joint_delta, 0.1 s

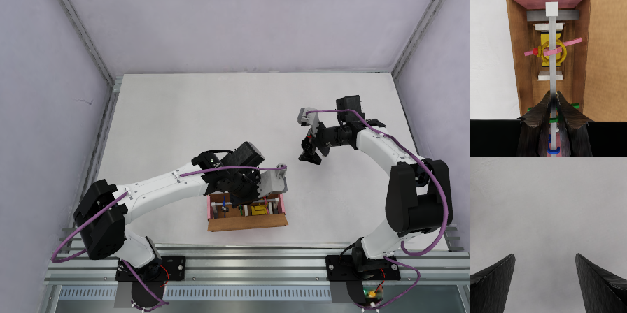R joints 7 93 61 -28 -45 -51, 344 -161 100, 26 74 -62, 94 -34 0, 65. L joints -57 87 65 -41 14 27, 165 13 110, 4 -50 -87, -100 -7 -1, 6. Camera -167 21 946, 50 4 -87, 0 -100 -4

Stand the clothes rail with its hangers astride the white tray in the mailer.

R500500500500500500501 L501509500505499497494
